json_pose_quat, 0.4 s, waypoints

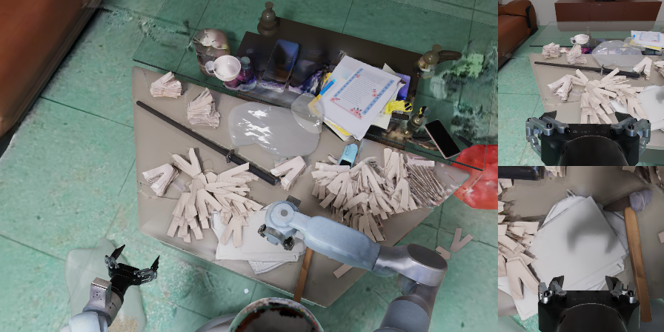R 379 -44 85, 4 2 -100, -46 -89 -3, 74. L 300 342 253, 79 -19 -59, -25 -97 -3, 103. Camera 44 35 1409, 42 1 -91, 3 -100 0
{"right": {"position": [0.379, -0.044, 0.085], "rotation": [0.013, -0.972, 0.235, -0.015], "gripper": 0.074}, "left": {"position": [0.300, 0.342, 0.253], "rotation": [0.047, 0.883, -0.120, 0.451], "gripper": 0.103}}

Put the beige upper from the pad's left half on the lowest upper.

{"right": {"position": [0.397, 0.098, 0.063], "rotation": [-0.010, -0.990, 0.111, -0.084], "gripper": 0.084}}
